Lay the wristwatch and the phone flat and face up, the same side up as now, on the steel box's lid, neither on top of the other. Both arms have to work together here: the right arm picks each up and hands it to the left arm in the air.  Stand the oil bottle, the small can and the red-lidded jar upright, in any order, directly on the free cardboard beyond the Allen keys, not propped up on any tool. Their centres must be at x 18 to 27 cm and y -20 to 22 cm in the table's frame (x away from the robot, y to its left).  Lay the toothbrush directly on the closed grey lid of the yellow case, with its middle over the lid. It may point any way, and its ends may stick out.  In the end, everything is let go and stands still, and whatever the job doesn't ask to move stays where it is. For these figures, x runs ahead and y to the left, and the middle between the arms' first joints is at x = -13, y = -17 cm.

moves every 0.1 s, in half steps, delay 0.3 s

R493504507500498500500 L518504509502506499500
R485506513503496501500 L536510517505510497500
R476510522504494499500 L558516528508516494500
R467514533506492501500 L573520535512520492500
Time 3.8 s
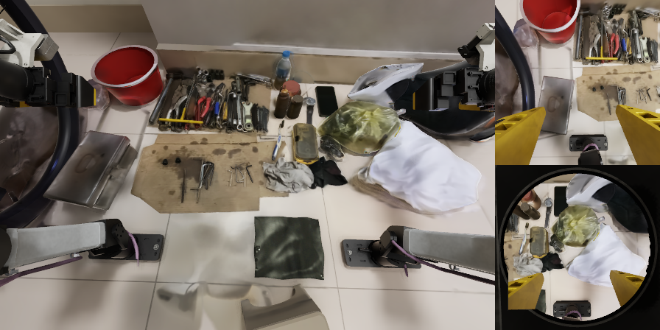C563 R604582327497590544600502501094 L401578328501588547600499500094

R470510533508494502500 L567510534514516493500
R469510539511494502500 L569506537516516491500
R465514544511494502500 L572504540518518490500
R461512546511494502500 L573506539518518490500
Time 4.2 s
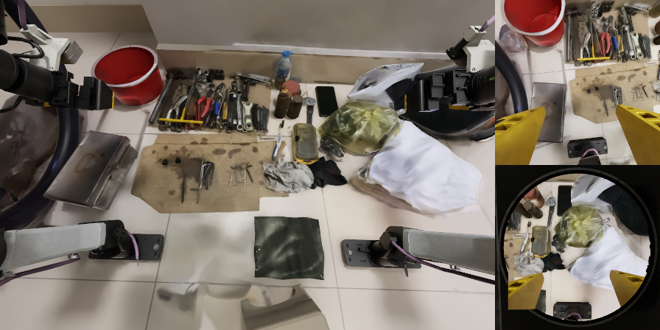C563 R600583329496590544600502505094 L410582332507588547599498490094

R459512550513492501500 L577508541518518490500
R457512554513492501500 L580508545518520487500
R459512550513494501500 L573506542516518489500
R458512551513494501500 L575510545515520487500
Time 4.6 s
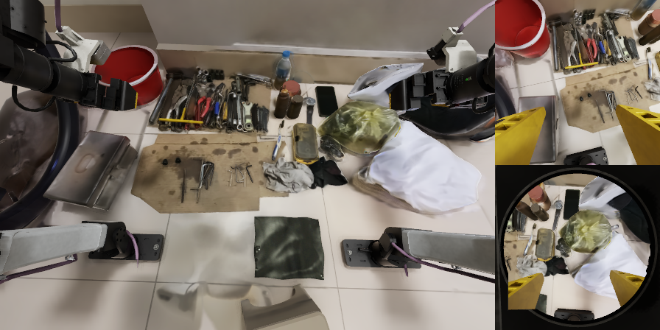C563 R595586333493588546599503510094 L421585337514585550598496479094

R456514552514492503500 L581514546515520487500
R459512550514492503500 L577514544514520488500
R458512551514492503500 L580514545514520488500
R454512554514492503500 L581510546514522488500
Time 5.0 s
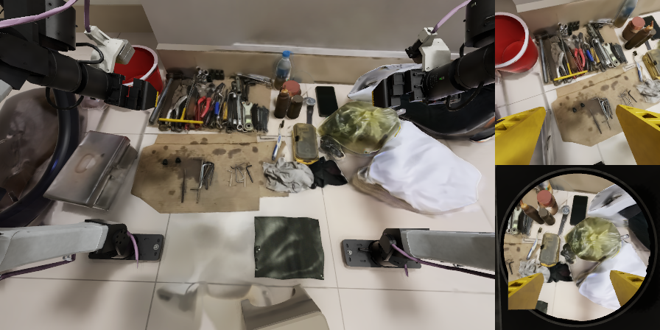C563 R588589339490587549599503516094 L432587342523581554595495468094

R455510551514492503500 L577510541514520488500
R453512552514492503500 L580512542514522488500
R453512552514492503500 L583514542514524488500
R455510551514492503500 L582512541514524488500
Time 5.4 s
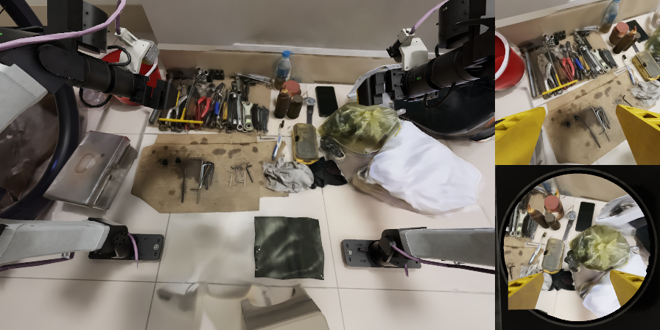C563 R582592345487585552598502521094 L443590348531577555590493458094

R455512551514492503500 L585514541515524490500
R455514551514492503500 L586514540516526489500
R455514551514492503500 L586512540516526489500
R455516548512492504500 L589512541516528489500
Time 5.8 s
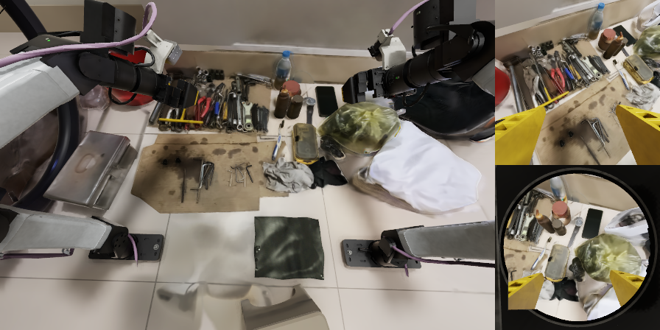C563 R575595351483582554596502526094 L455593354540573555585492449094

R459518546512492504500 L590512542516528489500
R459520546512492504500 L596508543518530487500
R468512534509494503500 L572492533516524489500
R471514532509494503500 L574484536521524488500
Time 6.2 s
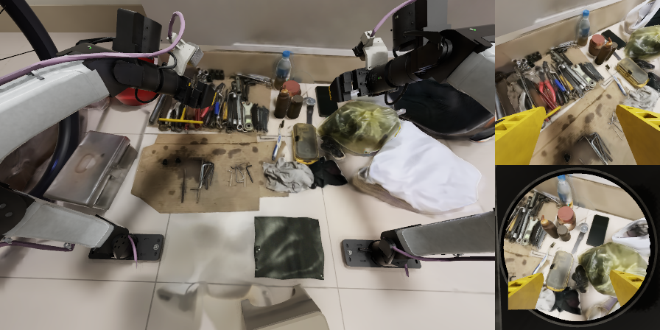C563 R569598357480580556595502531094 L466598359548569553579492439094

R471516532511496502500 L578480539521526488500
R468524534511494502500 L594488544521528485500
R473520528508494502500 L575494531516524489500
R478520528508496502500 L573498528515524490500
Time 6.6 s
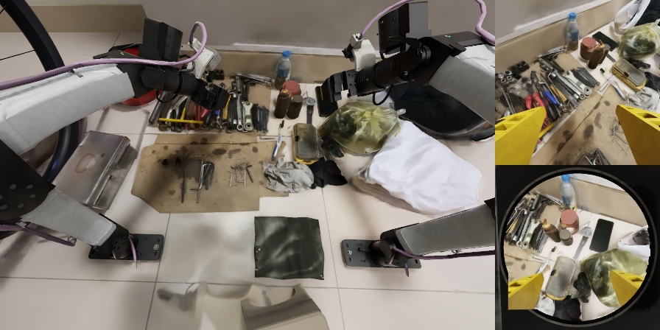C563 R566601361479579557594501533094 L475602363554567551573492432094

R479520526508496502500 L578494531516526489500
R477524526508496502500 L592494541520528486500
R479522522506496501500 L573496528516524489500
R482522520506496501500 L569510523515522490500
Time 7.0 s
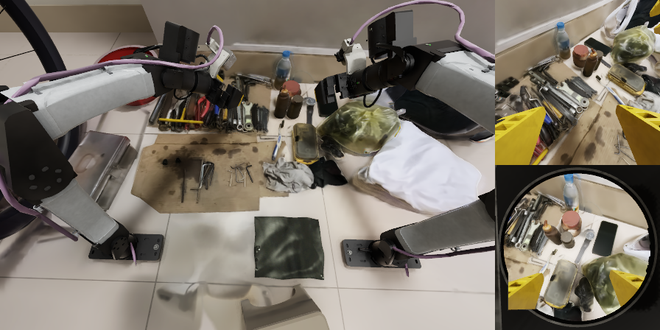C563 R563605364477578559594501535094 L487604369562562548565494424094

R482520520507496503500 L571514526515522490500
R484524519507496503500 L576514532516522489500
R484526519506498501500 L570526527513520491500
R485524517506498501500 L557530519512516492500
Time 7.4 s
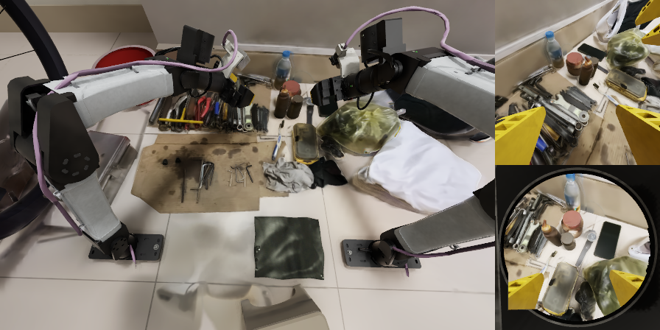C563 R561609366477577559593501536094 L496608374568558545557496418094

R484520516506498501500 L549524517510514490500
R487514514506498501500 L539508514509512492500
R487512514506498501500 L534504510509510492500
R488512511506498501500 L529502507510508493500
